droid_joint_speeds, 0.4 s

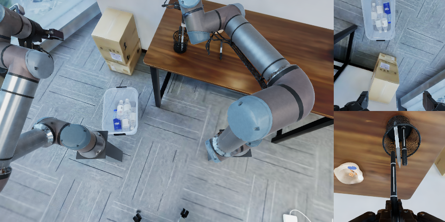R joints 112 -87 95 -136 -110 25, 579 -131 238, 66 -11 -74, 16 99 0, 11. L joints 72 -126 111 -103 -81 -16, 378 472 267, 49 0 -87, -1 100 -1, 87. Camera -201 -16 909, 35 0 -94, -1 -100 0

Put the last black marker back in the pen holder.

[0.03, 0.04, 0.34, -0.37, -0.02, 0.02, 1.00, 0.00, 0.00, 0.00, 0.00, 0.00, 0.00, 0.00]
